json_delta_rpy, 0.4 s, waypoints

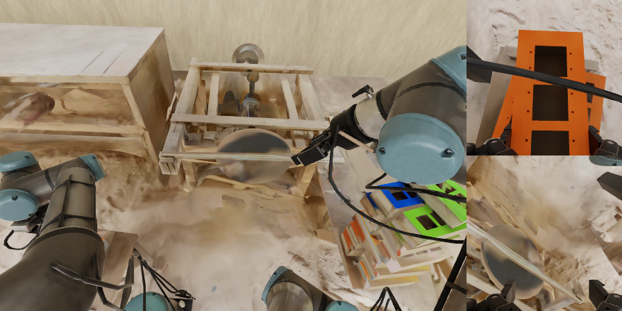R 319 -127 503, 35 40 -85, -74 67 1, 87. L 202 610 160, -26 1 -96, -7 100 3, 82. Camera -71 37 896, 68 2 -73, 4 -100 1

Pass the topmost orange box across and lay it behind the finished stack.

{"right": {"position": {"x": -9.7, "y": 32.2, "z": 15.5}, "rotation": {"roll": 0.4, "pitch": -0.5, "yaw": 8.4}, "grip": 1.00}, "left": {"position": {"x": -3.9, "y": -11.3, "z": 38.3}, "rotation": {"roll": 0.4, "pitch": 0.0, "yaw": 18.6}, "grip": 0.80}}
